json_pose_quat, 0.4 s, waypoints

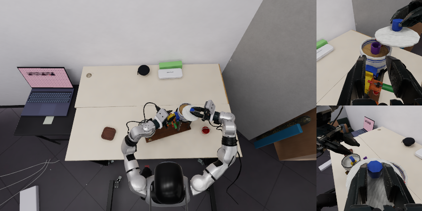R 360 -141 348, 41 88 -24, 89 -45 -12, 22. L 350 -36 328, 56 -79 -26, -81 -58 1, 30. Camera 20 39 1116, 44 0 -90, -2 -100 -1
{"right": {"position": [0.360, -0.141, 0.348], "rotation": [0.361, -0.691, -0.381, -0.498], "gripper": 0.022}, "left": {"position": [0.350, -0.036, 0.328], "rotation": [0.280, 0.706, -0.360, 0.541], "gripper": 0.030}}

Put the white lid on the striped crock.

{"right": {"position": [0.384, -0.129, 0.344], "rotation": [0.346, -0.684, -0.353, -0.536], "gripper": 0.010}, "left": {"rotation": [0.281, 0.706, -0.361, 0.541]}}
